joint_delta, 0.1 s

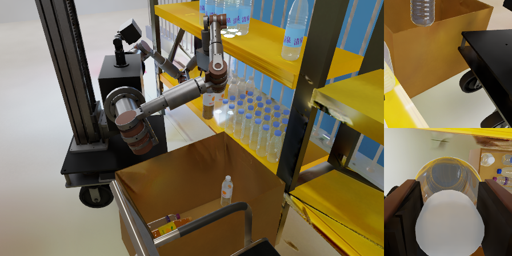R joints 18 89 32 -64 87 120 52, 376 -54 739, 12 6 -99, 44 -90 0, 28. L joints -130 -73 87 -100 -104 108 33, 417 236 635, -36 -88 -31, -93 33 14, 72. Camera 109 -1308 1332, 11 82 -56, 99 -14 0

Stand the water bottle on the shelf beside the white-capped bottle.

R504516498518498493474472 L499488506496501495503500
